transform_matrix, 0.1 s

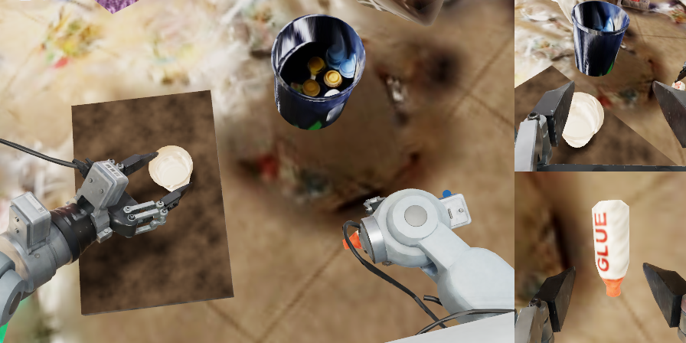R 295 -181 60, 17 -7 -98, -98 -7 -17, 60. L 402 120 280, 44 -77 -46, -82 -55 13, 66. Camera 108 66 1175, 29 -7 -96, -22 -97 0
right matrix: 0.059 -0.983 0.175 0.295 -0.995 -0.072 -0.068 -0.181 0.079 -0.170 -0.982 0.060; gripper: 0.060
left matrix: 0.358 -0.825 0.438 0.402 -0.325 -0.549 -0.770 0.120 0.876 0.133 -0.464 0.280; gripper: 0.066

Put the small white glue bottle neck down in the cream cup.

right matrix: 0.058 -0.984 0.166 0.295 -0.995 -0.071 -0.069 -0.183 0.080 -0.162 -0.984 0.040; gripper: 0.058
left matrix: 0.357 -0.825 0.437 0.402 -0.324 -0.549 -0.771 0.120 0.876 0.134 -0.464 0.280
